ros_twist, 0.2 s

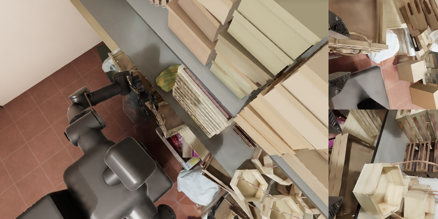R 273 -435 453, 76 32 -57, 39 -92 0, 103. L 315 236 268, -10 -63 -77, -97 24 -7, 63. Camera 156 -89 1531, 18 22 -96, 78 -63 0

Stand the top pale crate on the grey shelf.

right_twist: {linear: {x: 0.000, y: 0.000, z: 0.000}, angular: {x: 0.00, y: 0.00, z: 0.00}}
right_gripper: {position: 0.103}
left_twist: {linear: {x: 0.064, y: -0.090, z: -0.100}, angular: {x: 0.01, y: -0.01, z: 0.00}}
left_gripper: {position: 0.052}
